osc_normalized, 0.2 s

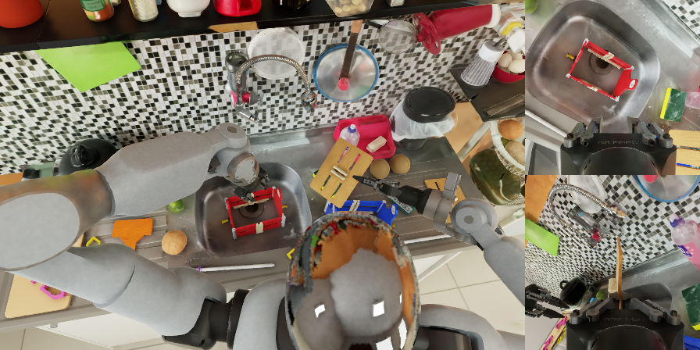R 423 -119 349, 45 86 -25, 53 -48 -70, 5. L 345 144 332, 25 -18 -95, 72 -62 31, 39. Camera -108 80 1127, 54 7 -84, 12 -99 0

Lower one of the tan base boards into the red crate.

[-0.038, 0.167, -0.189, 0.205, 0.115, -0.006, 1.00, 0.108, -0.307, 0.043, -0.084, -0.102, 0.019, 0.22]
